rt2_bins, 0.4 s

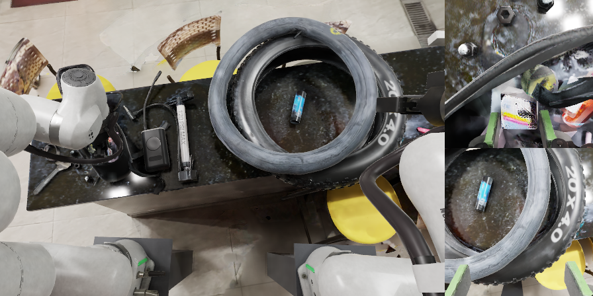R 350 -353 396, 46 -1 -89, 3 -100 2, 91. L 339 399 58, -20 20 -96, 97 19 -16, 44. Camera 65 -4 923, 32 3 -95, 3 -100 -2

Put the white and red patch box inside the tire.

0 128 128 128 128 128 128 0 127 129 121 128 128 128 132
